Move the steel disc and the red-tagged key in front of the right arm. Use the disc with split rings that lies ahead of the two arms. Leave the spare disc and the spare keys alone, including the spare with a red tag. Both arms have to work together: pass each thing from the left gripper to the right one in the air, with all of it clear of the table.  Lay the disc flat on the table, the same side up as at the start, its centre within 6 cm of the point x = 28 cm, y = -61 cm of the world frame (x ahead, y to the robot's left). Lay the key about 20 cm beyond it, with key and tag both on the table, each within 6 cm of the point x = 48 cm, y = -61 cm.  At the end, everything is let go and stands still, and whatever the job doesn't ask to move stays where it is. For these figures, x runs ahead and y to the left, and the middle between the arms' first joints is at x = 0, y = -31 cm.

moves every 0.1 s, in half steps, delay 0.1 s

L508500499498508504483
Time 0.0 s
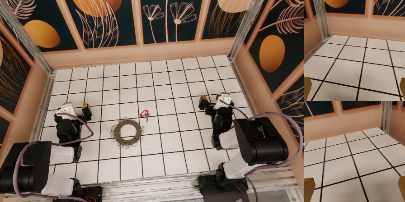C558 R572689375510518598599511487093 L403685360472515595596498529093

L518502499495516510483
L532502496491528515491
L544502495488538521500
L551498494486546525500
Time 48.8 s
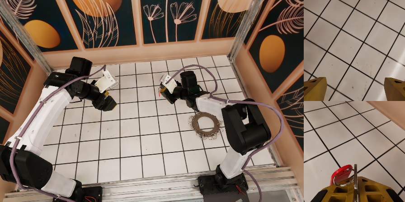C558 R508686385432553550550483585001 L453663353544584532562497422059

R574558504482478442500 L463482531532466476500
R577580496477480438500 L473482534530472480500
R581582494475482436500 L487480537523482486500
R585574496477482436500 L495478540519488491500
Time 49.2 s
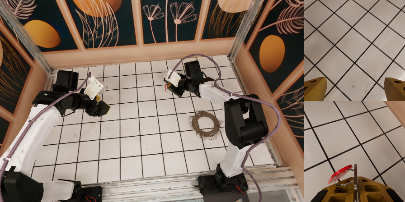C558 R517689391443568546539473588001 L446664351544577545574497433059

R590570499477482436500 L501478538516494495500
R594570499477484438500 L502482532514496497500
R597576491478486448500 L502484530512496497500
R597580485479488458500 L502486528512498497500
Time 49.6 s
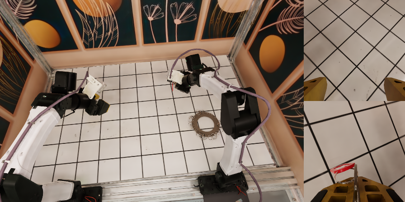C558 R528695397461583541527468591001 L446663353545575549576497435059

R582570478480488470500 L500486526510498497500
R578566482483490481500 L500486526510498497500
R573564486487490487500 L500488526510498499500
R561558485487492491500 L500488526510498499500
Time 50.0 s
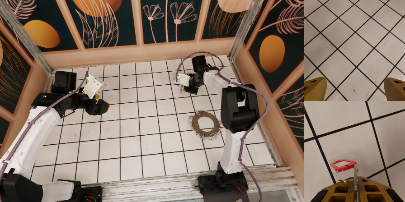C558 R541703399472589537521468592001 L446663353545575549576497435059

R564560483488492495500 L500488526510498499500
R562558481488490497500 L500488526510498499500
R566554481490490499500 L500488526510498499500
R566550479488490501500 L500488526510498499500
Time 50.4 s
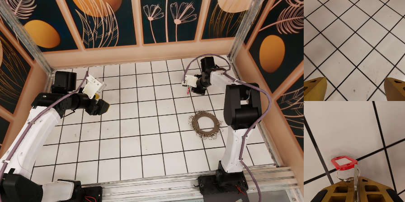C558 R553708401476590537520468592001 L446663353545575549576497435059

R558546474488490503500 L500490524510498499500
R550542474488488505500 L498492520508498499500
R526534472490488505500 L499496514
R506528472490488505500 L499500510
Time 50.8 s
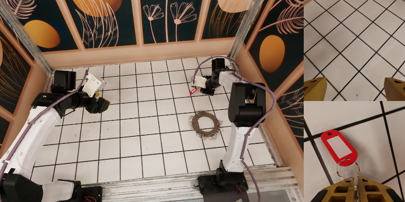C558 R565711401477590537521468592001 L446661355545572552576499435059

R490522473489488507500 L499502508
R486524473489490507500 L500504506
R484524473487490507538 L498504506
R484524473487492507538 L498504504
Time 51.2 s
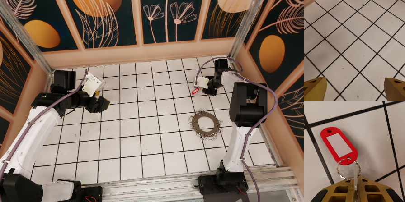C558 R566712401477590537519467593007 L446661355545572553576500435059

R486524473487492507524 L498504504
R486524473487492507500 L500504504
R486524473487492507500 L500504504
R486524473487492507500 L498504504
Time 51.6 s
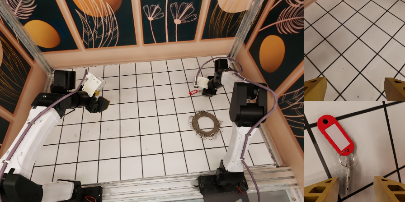C558 R566711401477590537519467593037 L446661355545572553576500435059

R488494471487492507500 L498504504
R492462467490494505500 L500504504
R496452472490496503500 L500504504
R504426472498506506500 L500504504
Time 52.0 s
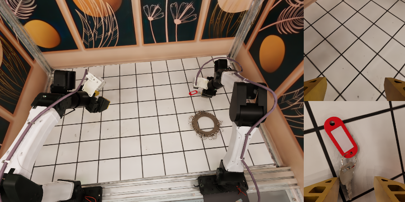C558 R565712400475591534518470594037 L446661355545572553576500435059

R510408475505512508500 L500504504
R512400471507518511500 L500504504
R512410469507520513500 L500504504
R505444466499516510500 L500504504
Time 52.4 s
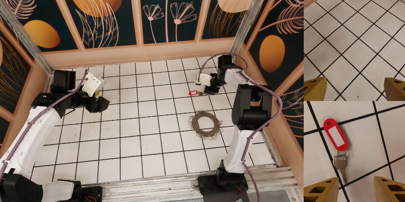C558 R567702399474589538521467592037 L446661356545571553576500435059

R503462464497514510500 L500504502
R503468464495514510500 L500504502
R505462464497516510500
R506454470501516510500
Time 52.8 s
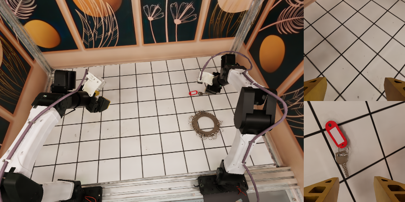C558 R568698397474588539527468591037 L446661356545572553576499435059

R504454472501514510500
R504458474501514510500
R502460474501514508500
R502464474501512508500
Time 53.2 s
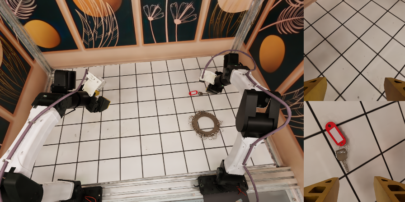C558 R569695395473587542532467589037 L446661356545572553576500435059

R502468478502510506500
R501472482502508506500
R501474482502506506500
R501476482502506504500
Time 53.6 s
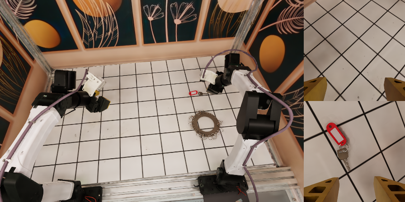C558 R569694394473586543535467588037 L446661356545572553576499435059

R501474484502506504500
R501474486502506504500
R501474486502506504500
R501474486502504504500
R501472486502504504500
R501472486502504504500
R501472486
R499474486
R499474486
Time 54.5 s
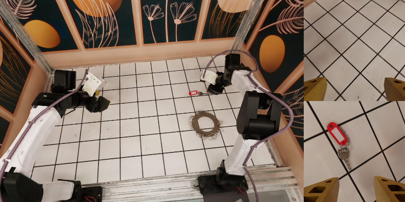C558 R569694394473586542535468588037 L446661356545572553576499435059

R499476486
R499484486
R501486486
R499486486
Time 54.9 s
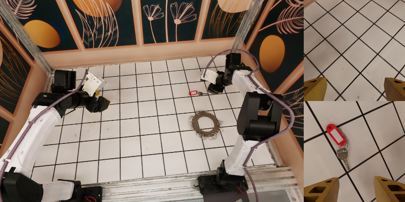C558 R569692394473586544536467587037 L446661356545572553576499435059

R499486486
R499486486
R499486486
R499486486
R499488488
R501494490
R501504492
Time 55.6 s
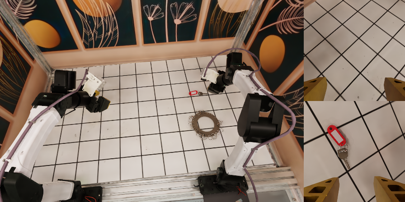C558 R569690393472585544537467587037 L446662356545572553576499435059

R500506494
R500506494
R498504496
R500504496
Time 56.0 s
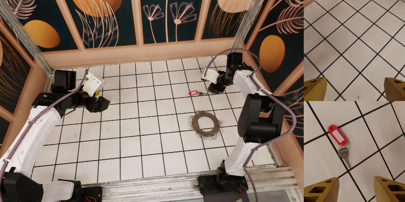C558 R569690393472585544537467587037 L446662356545572553576499435059

R500504496
R498504496
R500504496
R500504496
